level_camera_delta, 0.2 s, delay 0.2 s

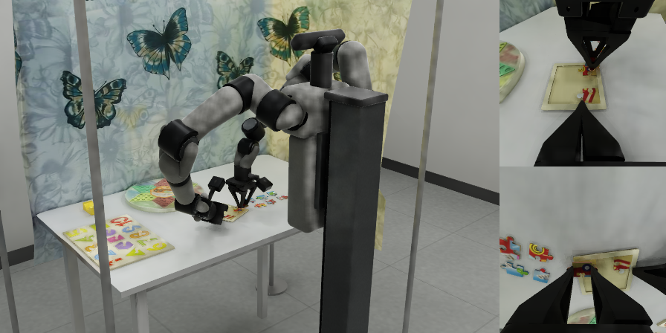R -23 789 1809, 0 100 1, -62 0 -79, 27. L -91 802 1737, 41 53 74, 87 3 -50, 0. Camera 818, 0 34 94, 100 0 0

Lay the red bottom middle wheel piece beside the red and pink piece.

R560504518499520500494 L501516487494501501500
